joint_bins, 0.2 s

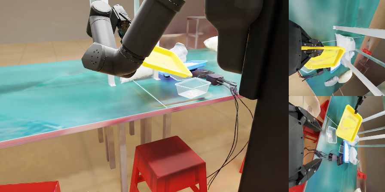R joints 63 -8 -45 -160 -30 42 30, 263 -320 213, 77 25 -58, 29 -96 -4, 108. L joints -28 24 0 -105 106 78 53, 531 138 251, 59 -49 -64, -22 -87 45, 11. Camera -486 532 448, 85 -37 -38, -40 -92 0

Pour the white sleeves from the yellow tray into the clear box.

128 128 128 128 128 128 128 255 133 133 126 127 130 120 124 0
